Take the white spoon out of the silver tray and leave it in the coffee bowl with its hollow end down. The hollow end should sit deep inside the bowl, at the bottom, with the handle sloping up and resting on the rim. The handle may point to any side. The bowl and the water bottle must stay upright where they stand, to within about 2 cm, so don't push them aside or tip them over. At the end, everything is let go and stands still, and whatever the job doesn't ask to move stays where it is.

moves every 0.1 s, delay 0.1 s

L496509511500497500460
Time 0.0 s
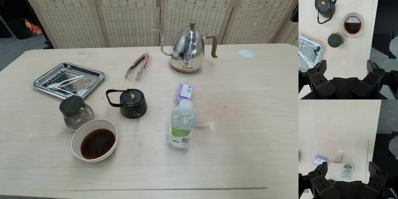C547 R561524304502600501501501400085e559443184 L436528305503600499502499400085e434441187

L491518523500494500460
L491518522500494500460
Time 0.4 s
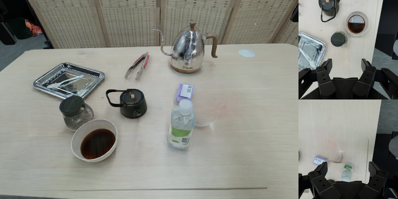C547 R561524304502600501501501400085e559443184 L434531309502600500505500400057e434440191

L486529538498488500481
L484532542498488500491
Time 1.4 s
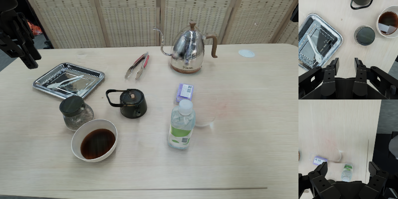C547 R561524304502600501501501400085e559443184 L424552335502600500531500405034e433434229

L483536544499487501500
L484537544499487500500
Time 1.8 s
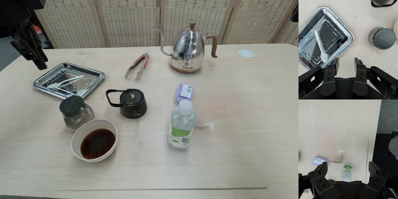C547 R561524304502600501501501400085e559443184 L420559345501600500539500408034e432436242

L484539544499488500500
L485539543499488500500
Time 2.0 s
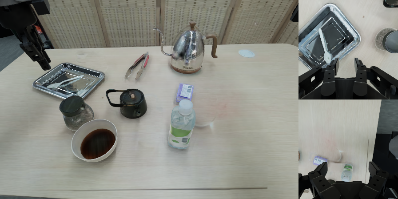C547 R561524304502600501501501400085e559443184 L417563350501600500544500410034e431439249

L486541542500487500500
L487541539500487500500
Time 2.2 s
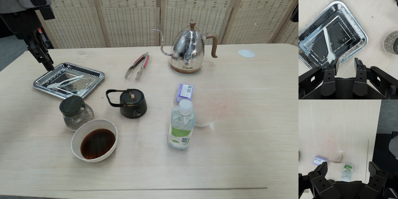C547 R561524304502600501501501400085e559443184 L415569357500600500550500413034e430442258

L489539536500488500500
L491533530500490499500
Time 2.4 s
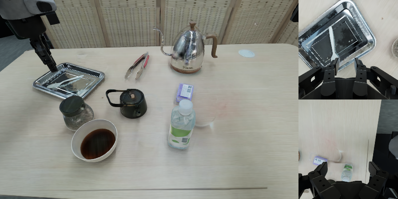C547 R561524304502600501501501400085e559443184 L413573360500600500553500415034e430445262

L493529525500493499500
L494525520500494499500
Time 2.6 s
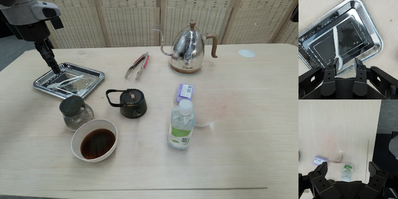C547 R561524304502600501501501400085e559443184 L412577363500600499556500417034e429448267

L495522517500495499500
L495520514500496499500
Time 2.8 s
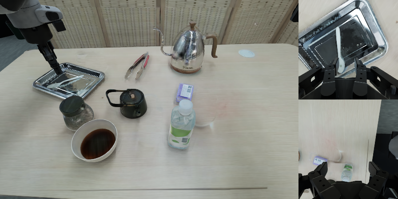C547 R561524304502600501501501400085e559443184 L412580365500600499557499418034e429450270

L496518513501497499500
L496517512501497500500
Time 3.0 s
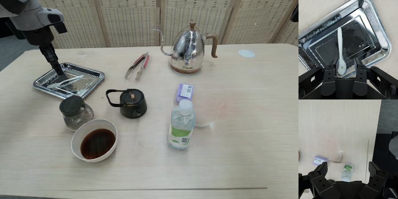C547 R561524304502600501501501400085e559443184 L411582367500600499558499419034e428451272

L497516511501497500500
L497516510500497499500
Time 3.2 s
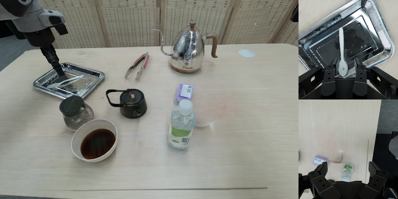C547 R561524304502600501501501400085e559443184 L411583368500600499558499419034e428452273

L497515509500497499500
L497512508500497499500
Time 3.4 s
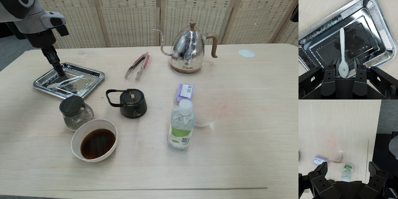C547 R561524304502600501501501400085e559443184 L410585369500600499558499419034e428453274

L498510507
L498508505
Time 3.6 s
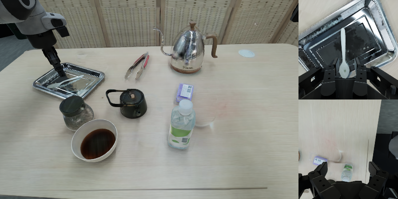C547 R561524304502600501501501400085e559443184 L410586369500600499559499419034e428454275

L499507505
L499507504
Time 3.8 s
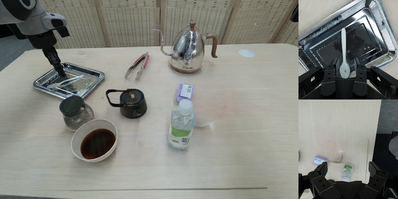C547 R561524304502600501501501400085e559443184 L410586369500600499559499419034e428454275

L499507504
L499506503
